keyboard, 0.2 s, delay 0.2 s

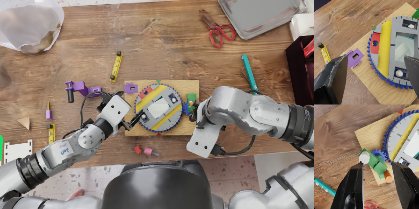R 106 543 94, -9 100 2, -92 -9 37, 32. L -73 585 151, 51 51 69, 74 14 -65, 67. Camera 737, 0 97 24, 100 0 0

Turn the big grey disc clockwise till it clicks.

R> d2 f2 q2 x1 L> d5 f5 w2 e1 j1
